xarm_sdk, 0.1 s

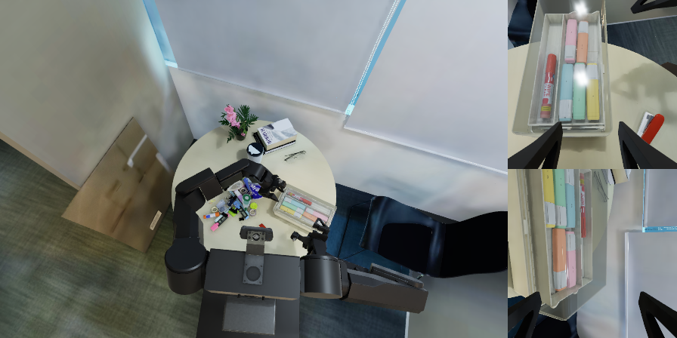R 245 -253 212, 86 -9 -50, 48 -21 85, 89. L 377 -91 218, -28 -65 -71, -92 40 0, 49. Camera -102 0 1388, 46 3 -89, 8 -100 1
right.set_servo_cartesian([244.6, -253.2, 211.5, 120.7, -8.2, 79.3])
right.set_gripper_position(757)
left.set_servo_cartesian([377.2, -91.1, 217.8, 180.0, -44.8, -113.6])
left.set_gripper_position(417)

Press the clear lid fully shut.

finish()
